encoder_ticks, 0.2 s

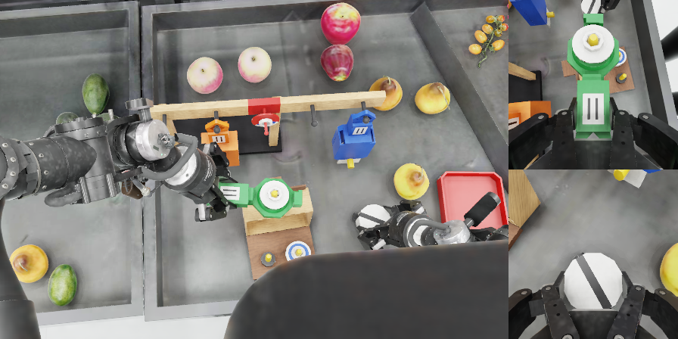R joints 40 -19 -20 52 83 3 2, 336 -212 30, 37 29 -88, 60 -80 -1, 68. L joints -85 18 32 -74 -67 9 30, 345 88 215, -2 -43 -90, -100 5 0, 39. Camera 101 48 1053, 33 0 -94, -1 -100 0
2506,1837,1819,2645,2996,2077,2070,68,1078,2251,2415,1202,1290,2149,2389,39

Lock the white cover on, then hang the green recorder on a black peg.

2557,1775,1812,2768,2992,2044,2111,56,1078,2251,2415,1202,1290,2149,2389,0
